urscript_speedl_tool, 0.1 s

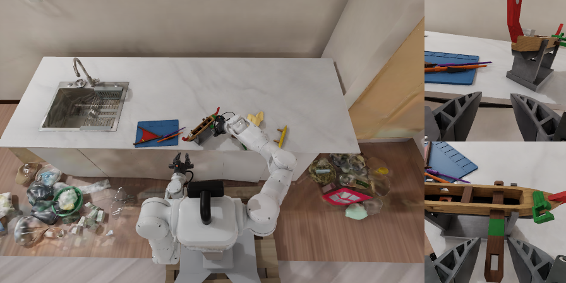R -8 1243 780, -51 75 42, 64 0 77, 32. L -201 1310 631, 7 21 97, 99 -10 -4, 35. Camera 1351, -2 88 48, 100 2 0

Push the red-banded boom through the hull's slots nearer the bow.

speedl(in_tool([-0.003, 0.014, -0.027, -0.03, 0.01, 0.01]), a=5) # right
rq_move(143) # right
speedl(in_tool([0.055, 0.058, 0.025, -0.17, -0.04, -0.07]), a=5) # left
rq_move(158) # left
